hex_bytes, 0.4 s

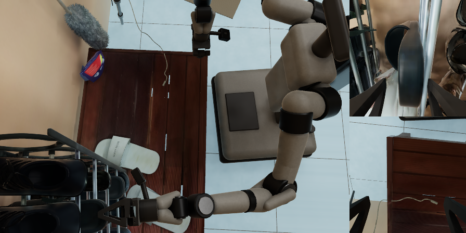R 101 1124 588, 0 100 2, 4 2 -100, 89. L -179 810 -46, -100 -3 -8, -3 100 -2, 51. Base. Camera 1304, 0 97 25, 100 0 0

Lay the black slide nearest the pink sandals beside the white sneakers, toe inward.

80080080080080080001A8327FD7E780881A80D4D3800800800
